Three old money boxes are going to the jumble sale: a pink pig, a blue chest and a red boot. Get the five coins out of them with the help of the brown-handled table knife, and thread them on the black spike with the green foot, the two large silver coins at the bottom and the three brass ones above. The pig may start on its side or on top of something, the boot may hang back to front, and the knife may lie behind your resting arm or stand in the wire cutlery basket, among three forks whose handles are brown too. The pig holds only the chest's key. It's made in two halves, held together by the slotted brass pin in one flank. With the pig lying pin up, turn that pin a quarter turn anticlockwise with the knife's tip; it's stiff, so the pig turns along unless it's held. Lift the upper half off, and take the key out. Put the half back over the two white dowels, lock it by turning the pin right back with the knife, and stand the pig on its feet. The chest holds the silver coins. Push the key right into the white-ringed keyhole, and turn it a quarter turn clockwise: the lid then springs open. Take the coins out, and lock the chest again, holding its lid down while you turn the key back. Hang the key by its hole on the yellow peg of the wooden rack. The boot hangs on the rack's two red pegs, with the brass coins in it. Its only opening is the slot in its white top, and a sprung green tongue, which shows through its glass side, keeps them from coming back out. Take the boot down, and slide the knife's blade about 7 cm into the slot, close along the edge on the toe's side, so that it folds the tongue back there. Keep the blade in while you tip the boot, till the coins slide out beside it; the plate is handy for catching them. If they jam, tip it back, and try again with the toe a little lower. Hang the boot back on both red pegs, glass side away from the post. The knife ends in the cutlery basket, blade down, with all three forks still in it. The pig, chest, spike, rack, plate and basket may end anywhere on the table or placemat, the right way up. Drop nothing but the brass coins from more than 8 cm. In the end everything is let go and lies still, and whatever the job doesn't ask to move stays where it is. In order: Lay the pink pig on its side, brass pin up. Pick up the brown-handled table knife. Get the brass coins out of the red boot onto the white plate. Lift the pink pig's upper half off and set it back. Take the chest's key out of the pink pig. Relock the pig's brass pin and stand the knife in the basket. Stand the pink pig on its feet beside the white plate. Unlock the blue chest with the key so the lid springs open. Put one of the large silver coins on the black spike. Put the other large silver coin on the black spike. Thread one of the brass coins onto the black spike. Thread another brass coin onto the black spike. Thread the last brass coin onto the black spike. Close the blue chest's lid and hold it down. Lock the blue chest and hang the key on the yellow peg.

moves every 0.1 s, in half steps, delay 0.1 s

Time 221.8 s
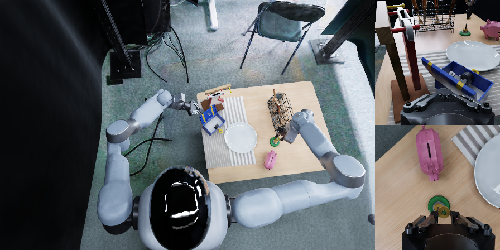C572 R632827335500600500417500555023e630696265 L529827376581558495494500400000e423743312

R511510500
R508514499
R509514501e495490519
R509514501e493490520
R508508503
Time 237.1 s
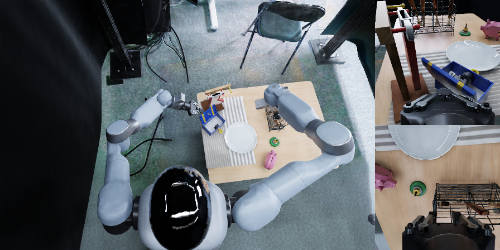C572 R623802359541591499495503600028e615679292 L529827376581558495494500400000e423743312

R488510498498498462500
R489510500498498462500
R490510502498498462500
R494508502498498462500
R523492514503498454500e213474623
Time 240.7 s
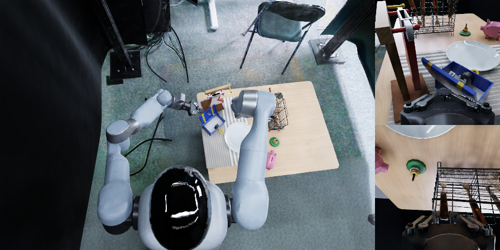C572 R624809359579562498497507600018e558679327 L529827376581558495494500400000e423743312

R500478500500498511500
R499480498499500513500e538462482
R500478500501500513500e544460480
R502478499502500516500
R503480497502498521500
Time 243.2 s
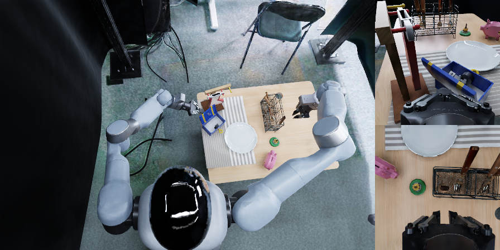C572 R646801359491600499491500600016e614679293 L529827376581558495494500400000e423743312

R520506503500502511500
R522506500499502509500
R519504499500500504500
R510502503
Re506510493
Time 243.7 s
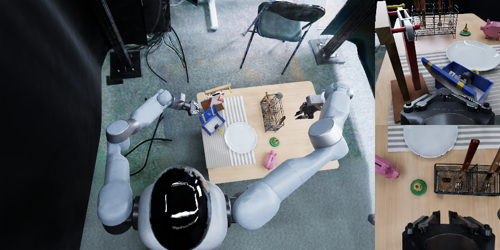C572 R649802359485599499492500600016e615686294 L529827376581558495494500400000e423743312

Re506506493
hold
R503500497
R503500497
R503500497
R503500497
R503500497
hold
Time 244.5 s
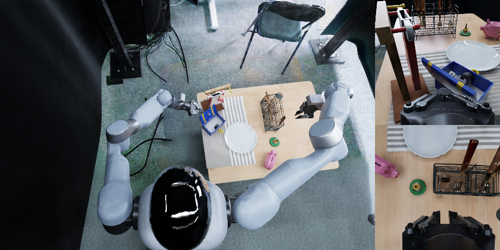C572 R649802360485599499492500600016e616686294 L529827376581558495494500400000e423743312

hold
hold
R490492497500500485514
R480484497501500470510
R455478501500498468514
R453482495497498467508
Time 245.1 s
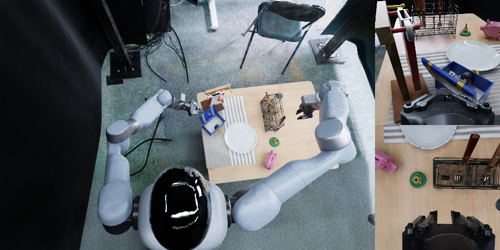C572 R650799359500600500494500600027e615677291 L529827376581558495494500400000e423743312

R457490496499496466505
R459496495499496466500
R462504492497498465500
R464504495498498462500
R466506496498498462500
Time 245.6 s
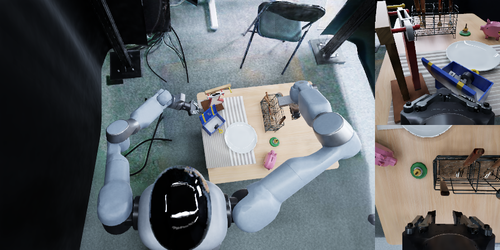C572 R642797359537593499495502600033e607665295 L529827376581558495494500400000e423743312

R467508492497498465500
R470514495497498467500
R471516499498498468500
R480516497498498479500
R488516498497498493500
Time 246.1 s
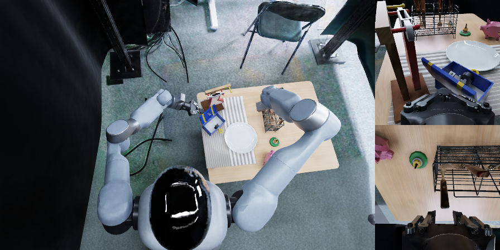C572 R637799358560580498496505600033e596665306 L529827376581558495494500400000e423743312

R497514499
R497514503
R495516504e480504515
R498516505e477504518
R502510504
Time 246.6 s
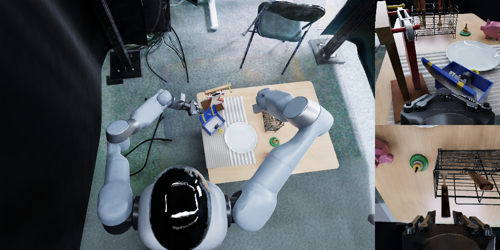C572 R635803358561579498496506600033e593667309 L529827376581558495494500400000e423743312

R501506502502498499467
R499502503502498499467
R499500498500500500477
R500500500498500501483
R500500500500500500483
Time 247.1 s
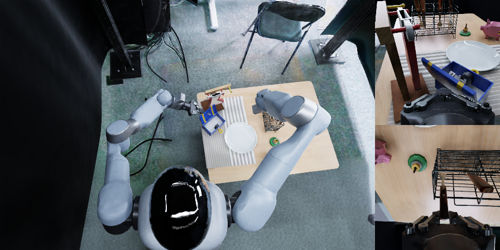C572 R635804358561579499496505600017e592668311 L529827376581558495494500400000e423743312

R500500500500500500483
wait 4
R492494501499500498490
R486486502500500496490
R479482502
R477482503500500496490
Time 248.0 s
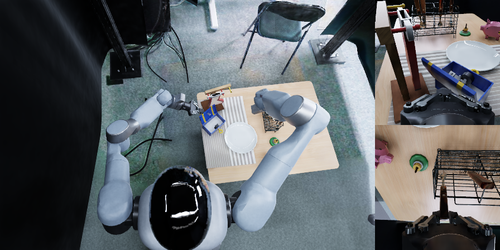C572 R634802358563578498496506600017e590667311 L529827376581558495494500400000e423743312

R477482503500500494490e459482517
R477482503501498493490e456480518
R483480505501496493490
R481482501501498493490
R480482499503500497490
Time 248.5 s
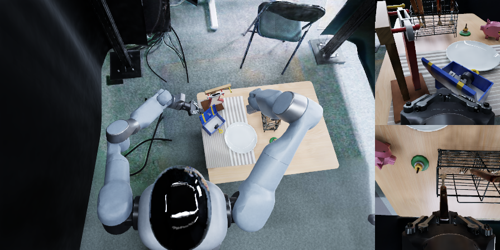C572 R629798358566575499496505600017e584663313 L529827376581558495494500400000e423743312

R478482498e472474500
R497482499503500514490e503462480
R513484499504498526490
R535488495505502533490
R535492497503500535490
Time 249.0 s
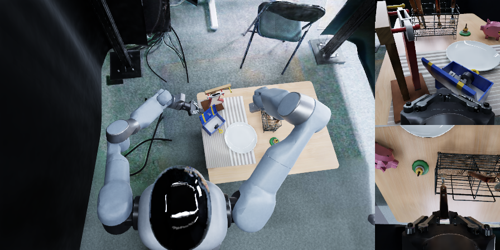C572 R628795357557582500495503600017e587657308 L529827376581558495494500400000e423743312

R541494501503500533490
R545494504503502533490
R545502505503502533490e587532437
R552508507503502533490e584550442
R547512509501502534490
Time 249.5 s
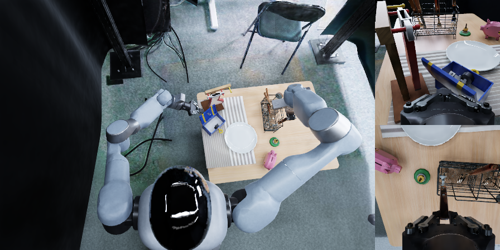C572 R638796355524597501495501600017e606659293 L529827376581558495494500400000e423743312

R550510512500502532490
R535504512501502519490
R533508508502502514490e523538493
R518512508501500519490e519544499
R531516502500504517490
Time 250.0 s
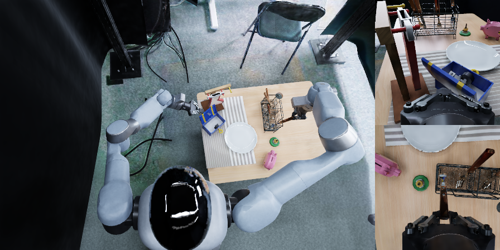C572 R645799356502600500494500600017e614670289 L529827376581558495494500400000e423743312

R521508504501502508490
R516504507500500506490
R510508504499500509490
R516510502501502508490
R516508502501502508490
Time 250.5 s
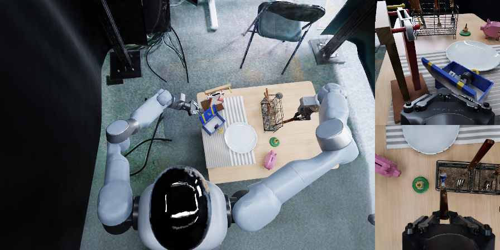C572 R648801357493600500495500600017e616678291 L529827376581558495494500400000e423743312

R516508502500500511490
R516510502499500509490
R514506503
R507502501e507510495
Re506504493
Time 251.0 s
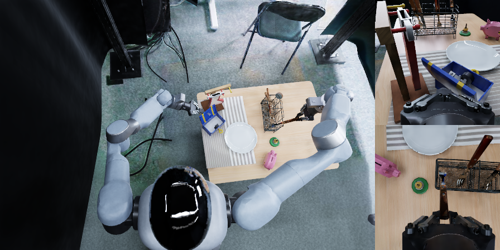C572 R651803357487599499495500600017e616684292 L529827376581558495494500400000e423743312

hold
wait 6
R496506502
R492510501
R490510502
R486512502
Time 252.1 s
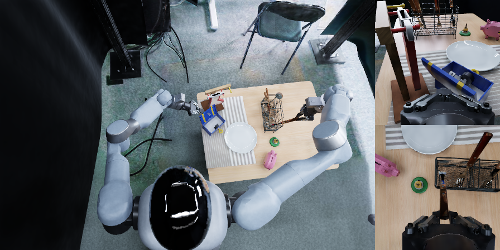C572 R651803357488599500496500600017e617684292 L529827376581558495494500400000e423743312

R481516501
R482516499e506508493
R486512497498498501515e506506493
R490508496499500503515
R494506496498500501513
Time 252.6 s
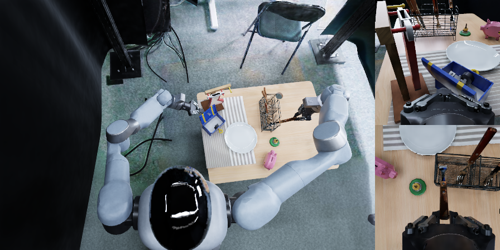C572 R648805358487599500495500600027e617685291 L529827376581558495494500400000e423743312

hold
hold
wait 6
R508504499502506499500
R514510498500512500500
R511510495500510500469
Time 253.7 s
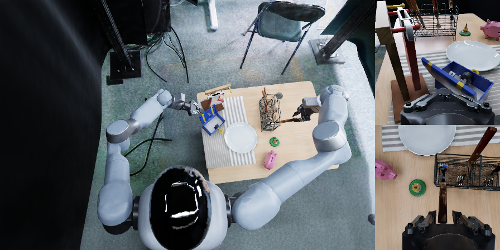C572 R648806358487599500498500600031e617686291 L529827376581558495494500400000e423743312

R507504497500504500469
R502498499500500500479
R502500499500500500483
R502500499500500500483
R502500499500500500483
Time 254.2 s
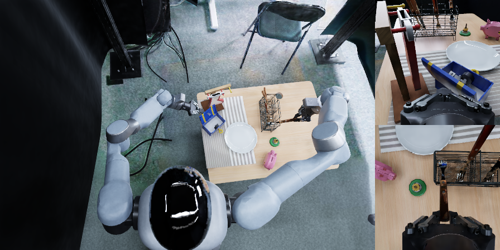C572 R650807357488599500501500600017e617685291 L529827376581558495494500400000e423743312

R500486500501500491490
R498474501501500482490
R487476501501498480490
R478486498501498480490
R477494496499498481490
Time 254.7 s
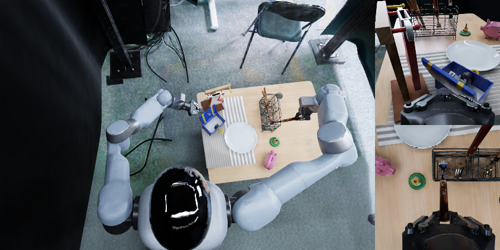C572 R650803358503600501502499600017e617679289 L529827376581558495494500400000e423743312

R473498498498498486490
R482500499499498492490
R487504499499498492490
R489504500500498489490
R485504500500498494490
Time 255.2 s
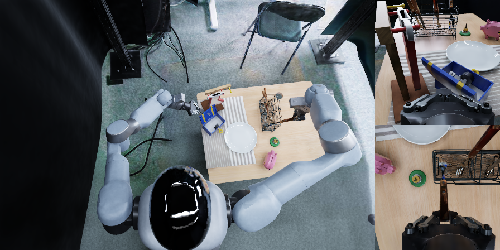C572 R647803358513599500502500600017e616674288 L529827376581558495494500400000e423743312

R491502499
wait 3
R497504499
R494506500
R495506498500500500515
R496502500500500500515
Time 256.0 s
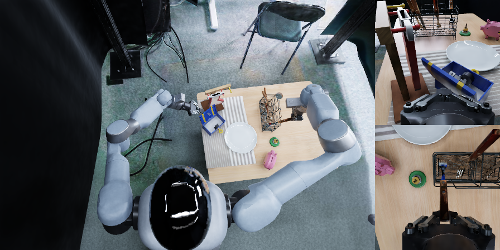C572 R645804358515599500501500600017e616673289 L529827376581558495494500400000e423743312

R498500501500500500513
R498500501500500500505
hold
hold
hold
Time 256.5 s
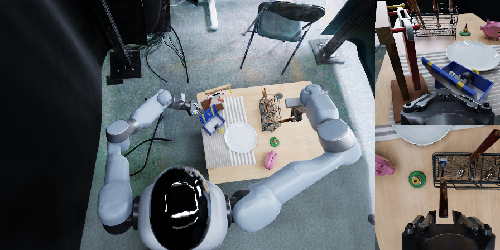C572 R645804358515599500501500600031e616672288 L529827376581558495494500400000e422743312

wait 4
R484476498 L509490490
R469450498502500504500 L518480480
R445466498503498507500 L523476476
R434500492502500510500 L523480476
R427520484498500512500 L521484477
R429516490500500511500 L521490477
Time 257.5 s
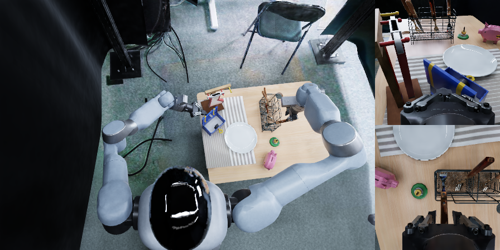C572 R633799357510600500502499600031e616669285 L532824372581558495494500400000e419742311

R428516492500500511500 L521494477
R426516493501500513500 L520496475
R428520492501500513500 L520504475
R429522490501500513500 L519508473
R430522487499500513500 L519510473
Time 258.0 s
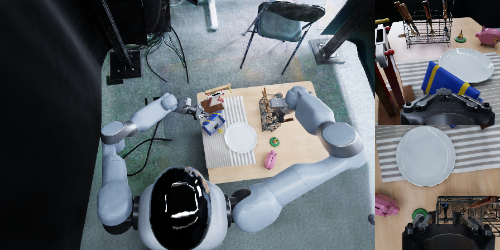C572 R615803355500600501502499600031e617669285 L537823367582558496494501400000e418743311

R431522489500500515500 L517514474
R430524492502500516500 L516518476
R432526491500500517500 L517522478
R431528489500500517505 L516522481
R432528491500500517505 L513522484
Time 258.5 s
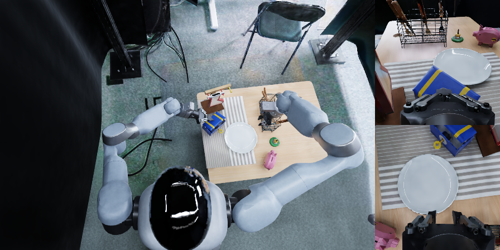C572 R597809353486599502502499600032e617673287 L541826363582558495494500400000e419745310

R429526490499500518500 L507522486
R433528490500500517500 L504522490
R432528493501500519500 L503520492
R432528491499500520500 L502518495
R434530492501500519500 L500512496
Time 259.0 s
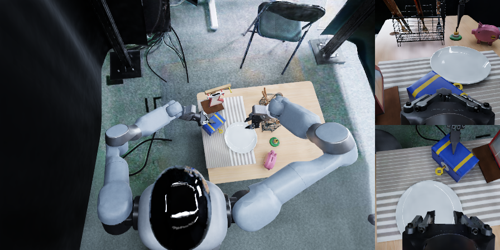C572 R580816351471596502503499600036e617678289 L543830360582557495494500400000e421747309

R436530496501500519500 L498508496
R436530491499500520500 L497508497
R442532495500500522500 L497508497
R454532497501502519500 L497508497
R467530498502502514500 L497508497
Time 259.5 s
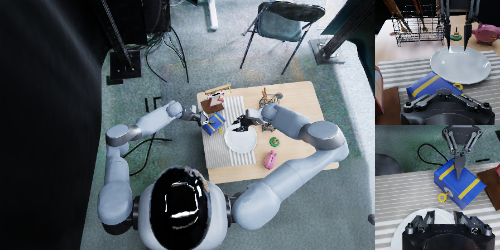C572 R563823350454589503503499600036e615686294 L543830360582557495494500400000e422747309

R471522499501500513500 L497508497
R481514501499500509500 L497508497
R491516504500500511500 L497508497
R496516506503500512500 L497508497
R505520502502502510500 L497508497
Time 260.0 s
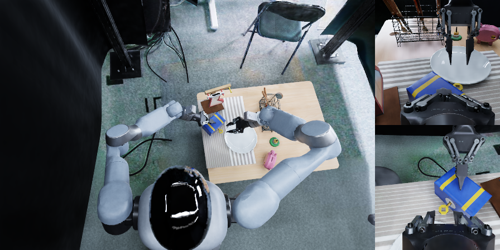C572 R556828349444583503504499600036e614692296 L543830360582557495494500400000e422747309

R502516504501502508500 L497508497
R502516504499502509500 L497508497
R499514503499500509500 L497508497
R502516504501500508500 L497508497
R502508504 L497508497
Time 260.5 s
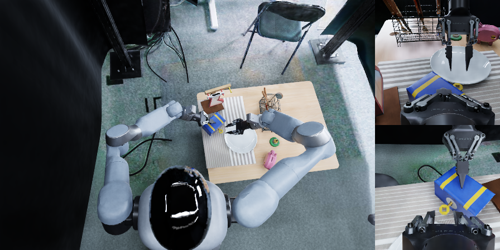C572 R556831349437577503504500600036e613698297 L543830360582557495494500400000e422747309

R505504502 L497508497
R503500503 L497508497
R503500503 L497508497
L497508497
L497508497
L497508497
L497508497
L497508497
L497508497
L497508497
Re515516479 L497508497
Re529532460 L497508497
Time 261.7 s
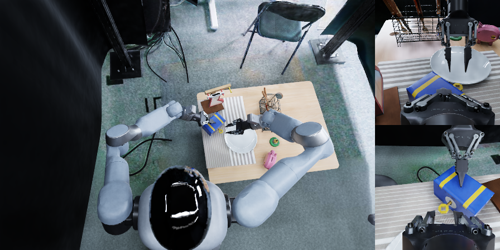C572 R556832350436577503504499600036e614700297 L543830360582557495494500400000e422747309

Re534542450 L497508497
Re531546449 L497508497
Re527548448 L497508497
Re520552449 L497508497
Re517554450 L497508497
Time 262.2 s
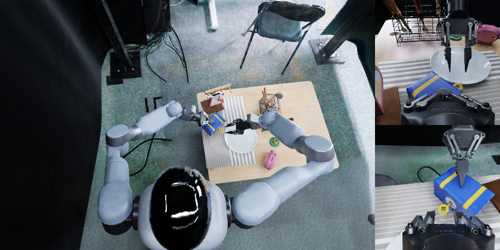C572 R556832350436577503504499600036e620711285 L543830360582557495494500400000e422747309

Re511554452 L497508497
Re506556452 L497508497
Re503558454 L497508497
Re497560456 L497508497
Re492562458 L497508497
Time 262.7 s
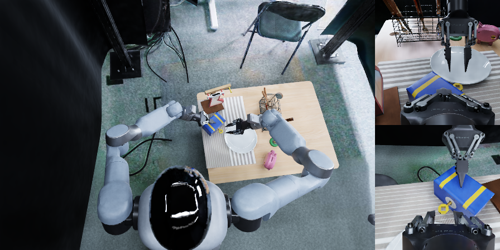C572 R556832350436577503504499600036e622725274 L543830360582557495494500400000e422747309

Re486562460 L497508497
Re483562464 L497508497
Re478562466 L497508497
Re472562468 L497508497
Re469562472 L497508497
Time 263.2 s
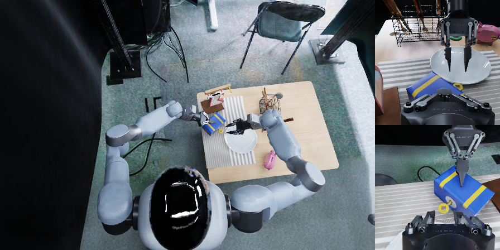C572 R556832350436577503504499600036e617742264 L543830360582557495494500400000e422747309

Re464560476 L497508497
Re461558477 L497508497
Re458556480 L497508497
Re453554485 L497508497
R497498503e450552488 L497508497
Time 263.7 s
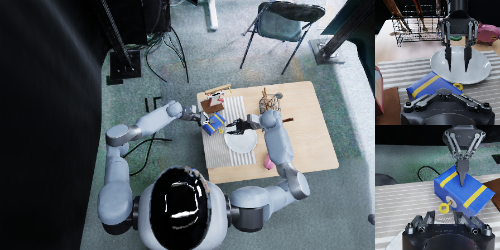C572 R556833349436577503504499600036e608755259 L543830360582557495494500400000e422747309

R497498503e447550491 L497508497
R497498503 L497508497
L497508497
L497508497
L497508497
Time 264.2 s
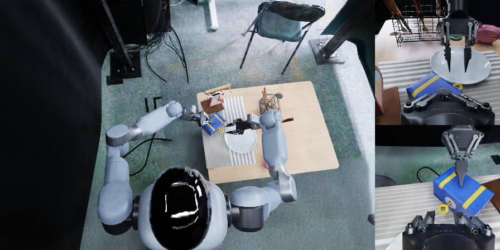C572 R556832350436577504505499600036e600763258 L543830360582557495494500400000e422747309

L497508497
L497508497
L497508497
L497508497
R489514500502498506500 L497508497
R482528499504496509500 L497508497
R480532499503496512500e508490510 L497508497
R485524500504496509500e519482514 L497508497
R499520498 L497508497
R496514500 L497508497
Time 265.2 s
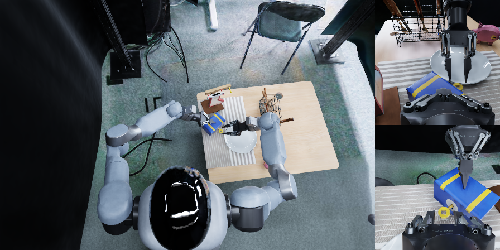C572 R552838350430572504501496600036e601762259 L543830360582557495494500400000e422747309

R490510502e515484511 L497508497
R488512503e520480511 L497508497
R496514500 L497508497
R494510500 L497508497
R494506500 L497508497
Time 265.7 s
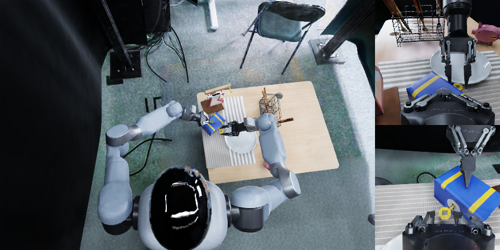C572 R550841350430572504501496600036e603760261 L543830360582557495494500400000e422747309

R496504500500500500464e510488509 L497508497
R498502501500500500464e512488508 L497508497
R504500498498498501475 L497508497
R501500502501500502477 L497508497
R501500502500500500477 L497508497
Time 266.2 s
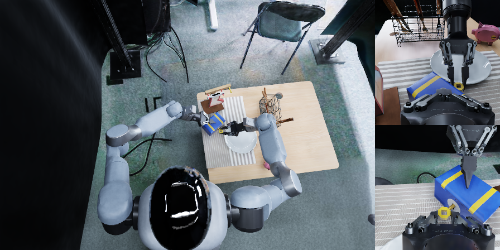C572 R549842350430571503501496600024e604759261 L543830360582557495494500400000e422747309

R500500500500500500477 L497508497
L497508497
L497508497
L497508497
L497508497
L497508497
L497508497
L497508497
L497508497
R499498503508500488490 L497506497
R499498503517500474490 L497504497
R498496501524500469490 L497504497
R498496501525500471490 L497506497
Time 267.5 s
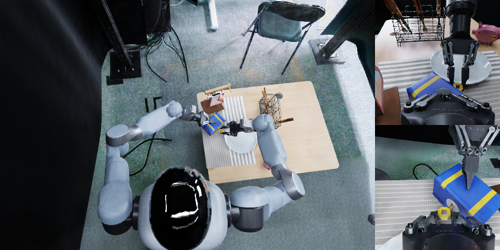C572 R549842351439578510500488599024e607758258 L543830360582557495494501400000e422747309

R498496501525498471490 L497506497
R498496501527498470490 L497506497
R498496501527498472490 L497504497
R498496501526500472490 L497504497
R500496500526500472490 L497504497
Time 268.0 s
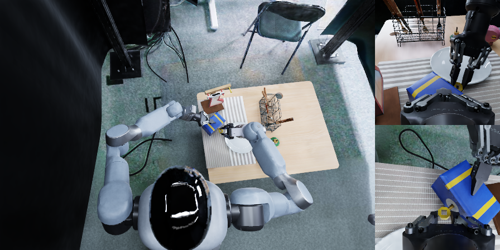C572 R550842351461588529494467594024e611755248 L543830361582557495494501400000e422747309

R498496501526498472490 L497504497
R500496500526498472490 L497504497
R500496500526500472490 L497504497
R500496500526500472490 L497504497
R498496501526500472490 L497504497
